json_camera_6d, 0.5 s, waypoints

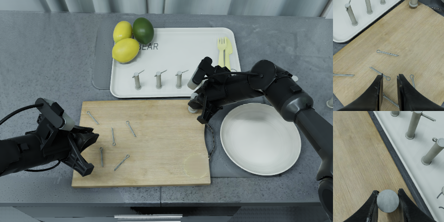R 71 -26 754, -58 17 80, 40 -79 45, 19. L -159 51 631, 54 -12 84, 70 61 -36, 12. Camera 705, -1 -51 -86
{"right": {"position": [0.071, -0.026, 0.754], "rotation": [-0.711, -0.584, -0.391, 0.402, -0.795, 0.455], "gripper": 0.019}, "left": {"position": [-0.159, 0.051, 0.631], "rotation": [0.469, -0.783, -0.409, 0.702, 0.612, -0.365], "gripper": 0.012}}

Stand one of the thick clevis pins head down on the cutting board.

{"right": {"position": [0.071, -0.021, 0.764], "rotation": [-0.711, -0.584, -0.392, 0.403, -0.795, 0.454], "gripper": 0.000}, "left": {"position": [-0.159, 0.051, 0.631], "rotation": [0.469, -0.783, -0.409, 0.703, 0.611, -0.364], "gripper": 0.012}}
